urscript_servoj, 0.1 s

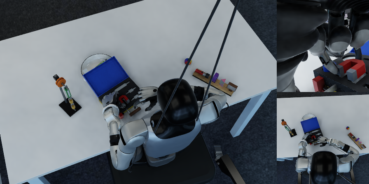R joints -27 -42 56 -24 -31 -9 19, 185 52 95, -49 46 -74, 33 88 33, 41, tips -38 68 132, -37 122 130, -32 75 77, -47 78 73, -57 80 60. L joints 16 17 -5 -30 50 20 -41, 264 124 54, 12 -70 -70, 99 16 1, 44, tips 11 69 134, 9 127 131, 14 82 77, 29 84 75, 42 84 66. Camera -418 243 1305, 49 -14 -86, -28 -96 0
servoj([-0.4745, -0.7289, 0.9818, -0.4153, -0.5477, -0.1517, 0.3252]) # right
rq_move(131) # right
set_thumb([-0.038, 0.068, 0.132]) # right
set_index([-0.037, 0.122, 0.130]) # right
set_middle([-0.032, 0.075, 0.077]) # right
set_ring([-0.047, 0.078, 0.073]) # right
set_little([-0.057, 0.080, 0.060]) # right
servoj([0.2740, 0.2975, -0.0873, -0.5211, 0.8716, 0.3542, -0.7127]) # left
rq_move(122) # left
set_thumb([0.011, 0.069, 0.134]) # left
set_index([0.009, 0.127, 0.131]) # left
set_middle([0.014, 0.082, 0.077]) # left
set_ring([0.029, 0.084, 0.075]) # left
set_little([0.042, 0.084, 0.066]) # left

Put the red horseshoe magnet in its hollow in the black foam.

rq_move(118) # right
set_thumb([-0.039, 0.069, 0.131]) # right
servoj([0.2817, 0.2987, -0.0785, -0.4909, 0.8527, 0.3323, -0.6894]) # left
rq_move(255) # left
